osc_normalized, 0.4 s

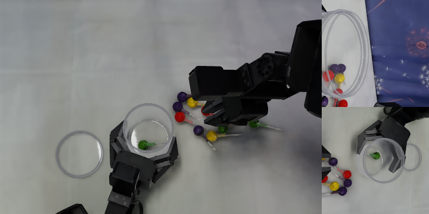R 358 -100 129, -5 42 -90, 100 9 -1, 14. L 358 18 51, 91 -37 -18, -37 -93 0, 99. Camera 157 8 862, 29 -1 -96, -5 -100 0

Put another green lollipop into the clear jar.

[0.048, -0.251, -0.147, 0.096, 0.005, 0.132, 0.71, 0.000, 0.000, 0.000, 0.000, 0.000, 0.000, -0.49]
